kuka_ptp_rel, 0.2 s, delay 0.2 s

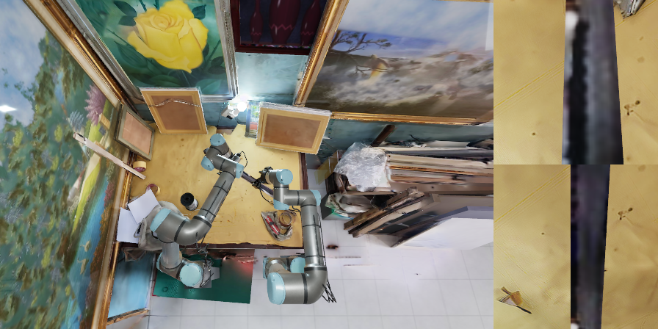R joints 87 -101 107 -114 -66 -51, 494 -87 338, 31 39 -87, -78 62 0, 70. L joints 62 -66 75 -95 -109 -79, 593 39 231, -21 -26 -94, -79 62 0, 33. Camera -1 -1 1759, 38 -2 -93, -5 -100 0

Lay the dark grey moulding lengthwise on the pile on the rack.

R: PTP_REL {A1 0.95, A2 1.32, A3 1.22, A4 -2.96, A5 -0.30, A6 1.02}
R: GRIP(70.6)
L: GRIP(0.0)
